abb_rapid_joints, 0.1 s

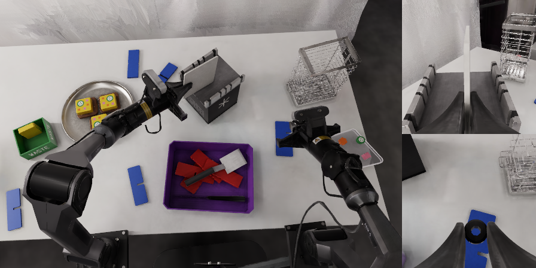R joints 4 66 -32 22 15 -29, 311 -266 175, 73 10 -68, 20 -98 6, 20. L joints -9 107 -57 56 -51 -36, 431 41 219, 58 -80 -16, -81 -59 -1, 4. Camera -2 0 906, 38 1 -93, -4 -100 -2
T_ROB_R: MoveAbsJ [3.9,65.6,-31.9,22.0,15.3,-29.1], vmax, fine, tool0;
T_ROB_R: g_MoveTo 19.8;
T_ROB_L: MoveAbsJ [-8.8,106.5,-56.9,55.9,-50.6,-36.1], vmax, fine, tool0;
T_ROB_L: g_MoveTo 4.0;

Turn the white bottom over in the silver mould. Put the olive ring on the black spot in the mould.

T_ROB_R: MoveAbsJ [10.8,70.6,-42.0,31.7,23.2,-41.0], vmax, fine, tool0;
T_ROB_R: g_MoveTo 14.3;
T_ROB_L: MoveAbsJ [-8.4,106.2,-58.0,54.6,-51.3,-6.4], vmax, fine, tool0;
T_ROB_L: g_MoveTo 0.0;
